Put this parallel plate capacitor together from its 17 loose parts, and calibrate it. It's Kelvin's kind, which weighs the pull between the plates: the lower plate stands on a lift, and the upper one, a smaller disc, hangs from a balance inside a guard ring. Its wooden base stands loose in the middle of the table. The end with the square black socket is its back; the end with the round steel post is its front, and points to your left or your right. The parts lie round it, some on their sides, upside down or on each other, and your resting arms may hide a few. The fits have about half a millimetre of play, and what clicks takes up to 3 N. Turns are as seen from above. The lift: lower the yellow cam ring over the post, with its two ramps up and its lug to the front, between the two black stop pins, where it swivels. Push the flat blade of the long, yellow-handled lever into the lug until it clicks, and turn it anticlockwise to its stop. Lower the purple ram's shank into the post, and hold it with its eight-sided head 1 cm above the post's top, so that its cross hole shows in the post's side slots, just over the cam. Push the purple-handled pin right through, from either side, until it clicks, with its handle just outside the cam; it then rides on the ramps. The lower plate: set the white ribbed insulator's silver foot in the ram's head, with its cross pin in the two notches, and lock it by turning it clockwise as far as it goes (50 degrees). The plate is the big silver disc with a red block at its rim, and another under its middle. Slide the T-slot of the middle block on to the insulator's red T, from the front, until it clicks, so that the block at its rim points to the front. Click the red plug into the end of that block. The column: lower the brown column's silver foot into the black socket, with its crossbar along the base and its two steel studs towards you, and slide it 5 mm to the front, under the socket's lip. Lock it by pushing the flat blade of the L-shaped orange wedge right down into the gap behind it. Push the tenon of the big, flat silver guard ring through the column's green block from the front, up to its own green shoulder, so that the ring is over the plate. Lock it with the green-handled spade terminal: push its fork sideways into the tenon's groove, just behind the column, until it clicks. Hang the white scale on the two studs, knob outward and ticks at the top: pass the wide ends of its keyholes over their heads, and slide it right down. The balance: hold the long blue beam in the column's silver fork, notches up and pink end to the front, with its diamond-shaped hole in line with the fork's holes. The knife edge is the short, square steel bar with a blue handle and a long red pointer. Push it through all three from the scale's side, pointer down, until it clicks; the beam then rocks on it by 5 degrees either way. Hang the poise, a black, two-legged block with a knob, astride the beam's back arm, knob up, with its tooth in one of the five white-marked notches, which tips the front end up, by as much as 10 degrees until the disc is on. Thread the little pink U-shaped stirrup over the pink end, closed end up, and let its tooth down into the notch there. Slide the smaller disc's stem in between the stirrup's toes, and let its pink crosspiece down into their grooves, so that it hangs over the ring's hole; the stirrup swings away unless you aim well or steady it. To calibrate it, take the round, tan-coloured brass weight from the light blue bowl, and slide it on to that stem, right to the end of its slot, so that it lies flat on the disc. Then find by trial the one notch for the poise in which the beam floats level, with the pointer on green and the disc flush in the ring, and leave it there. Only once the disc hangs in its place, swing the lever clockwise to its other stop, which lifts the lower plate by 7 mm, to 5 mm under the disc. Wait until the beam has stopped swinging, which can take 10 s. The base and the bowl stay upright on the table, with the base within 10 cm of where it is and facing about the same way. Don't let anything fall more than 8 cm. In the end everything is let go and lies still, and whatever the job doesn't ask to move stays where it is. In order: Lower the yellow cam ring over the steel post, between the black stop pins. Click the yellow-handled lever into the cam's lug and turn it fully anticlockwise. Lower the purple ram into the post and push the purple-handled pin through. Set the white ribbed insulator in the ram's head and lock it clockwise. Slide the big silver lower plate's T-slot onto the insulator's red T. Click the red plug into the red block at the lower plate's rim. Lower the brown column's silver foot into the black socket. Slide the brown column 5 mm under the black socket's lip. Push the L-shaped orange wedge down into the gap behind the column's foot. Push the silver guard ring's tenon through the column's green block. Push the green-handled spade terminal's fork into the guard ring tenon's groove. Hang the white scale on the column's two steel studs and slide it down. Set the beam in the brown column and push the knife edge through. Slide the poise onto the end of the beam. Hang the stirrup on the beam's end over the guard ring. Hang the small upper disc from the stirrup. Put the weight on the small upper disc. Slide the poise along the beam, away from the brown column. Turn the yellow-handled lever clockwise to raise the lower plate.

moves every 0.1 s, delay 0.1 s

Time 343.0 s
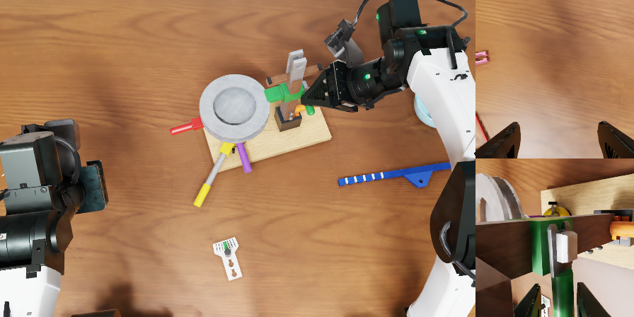C570 R527681344429570504570570517022 L438673311495582556600503506051

R513490503 L534518499493540509500
R522483502506501496500 L545523497493551510496
R529479500508502493500 L551525495493558511500
R541472492515505484500 L554526491494562509495
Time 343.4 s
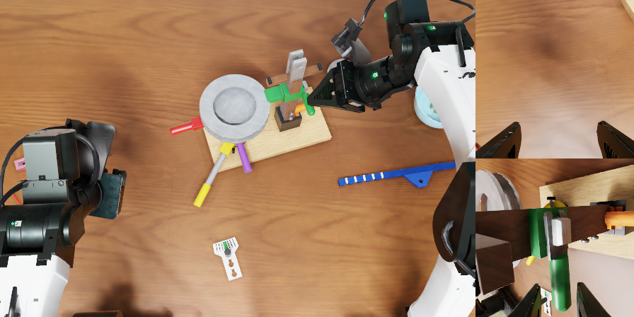C570 R531680343430572503571569514022 L448679310509587549593510466048

R550463486523508476500 L554526489496564507500
R563465471527514468500 L555525485497564505500
R573476461526519463500 L555524481498565502500
R578493451521525462500 L554524477499565499495
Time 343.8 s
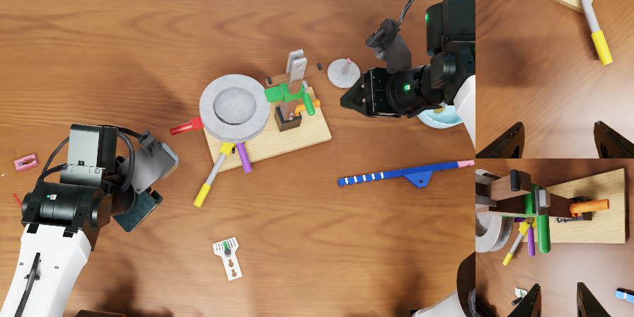C570 R549667333456583535590539519022 L465689306530591527548510413045

R580504449518528462500 L553524473499564496495
R572514451513528468500 L551524468498563493500
R565519455509527472500 L549524464497562491500
R547519467505520481500 L542522463496555489500
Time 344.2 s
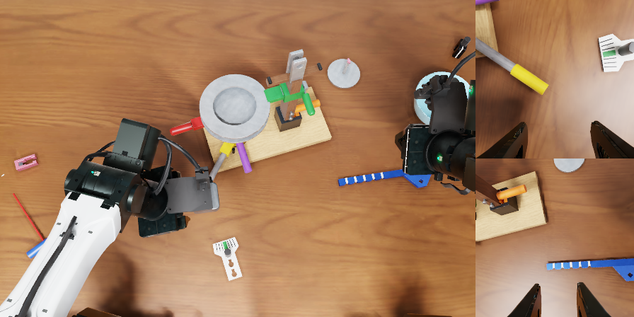C570 R567670316491583555600510501022 L479698298541591499489504401042

R533516478503515487500 L535519463495548489500
R522510490502510492500 L525513470495534490500
R515507494501507494500 L517509476495524493500
R511504497501505496500 L511503484496514494500
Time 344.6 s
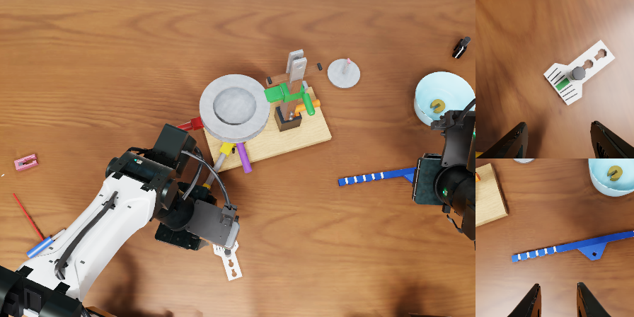C570 R572672313501583556600503494022 L485703291543589482459501409041

R509503498501504497500 L508500489497508495500
R508503498501504497500 L506498492498505496500
R508503499501504497500 L505498492498504496500
R507503498500503498500 L505498493497503497500
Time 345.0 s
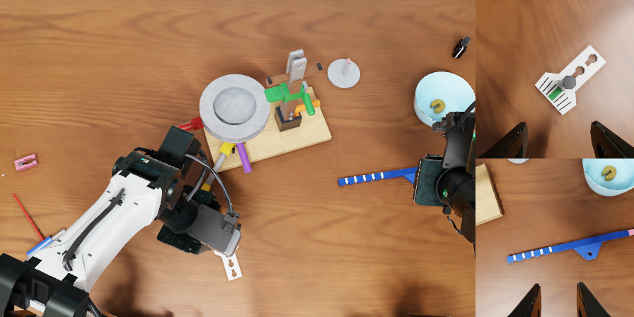C570 R573673312503582557600501493022 L486704290543588479455501411041

R505502499 L505498493497503497500
R502501500 L504499494498502497500
L503499497
L502500498
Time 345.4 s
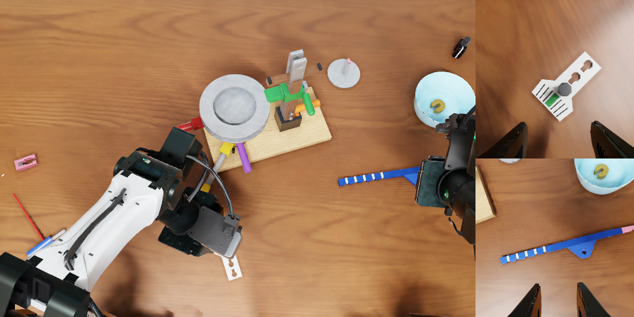C570 R574673312505582557600500491022 L487703289545586477453501412041

L500500498
hold
hold
hold
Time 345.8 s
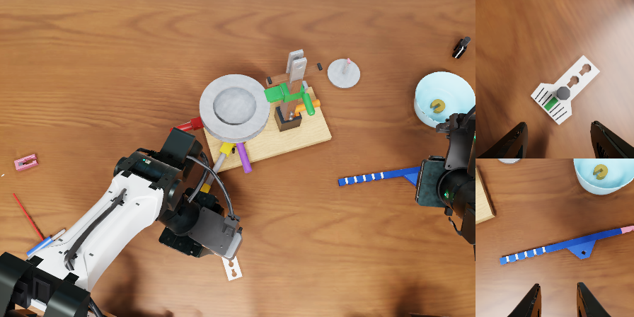C570 R574673312505582557600500491022 L487703288545586476453501412041

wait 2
L503505499
L505510497499498500500
L508516495
L509520495498497501500
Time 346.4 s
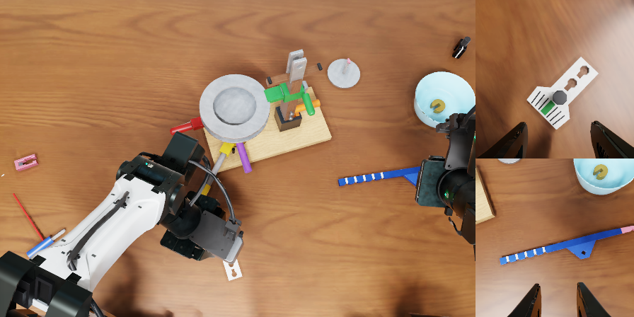C570 R574673312505582557600500491022 L489707287545586477452502413041

L509520494497497502500
L508519494497497502500
L507516496498497502500
L506514497498497502500
